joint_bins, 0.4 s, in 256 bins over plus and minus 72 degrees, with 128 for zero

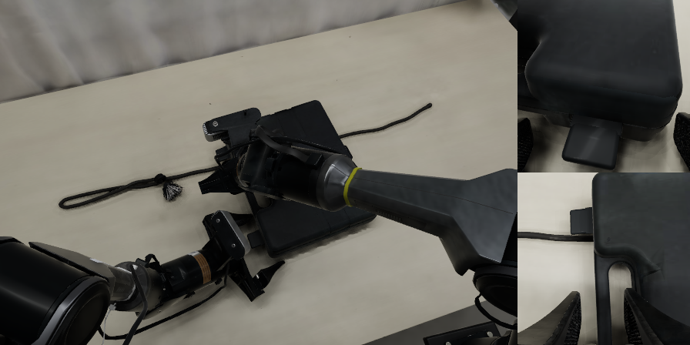R joints 42 115 -81 -26 42 55, 372 -15 101, 46 5 -88, 14 -99 2, 30. L joints -35 127 -37 37 -55 -5, 267 -20 14, 30 -80 -51, -94 -35 0, 99. Camera 80 27 656, 45 -10 -89, -22 -98 0

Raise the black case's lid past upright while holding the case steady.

128 128 128 128 128 128 74 127 128 127 128 129 127 255
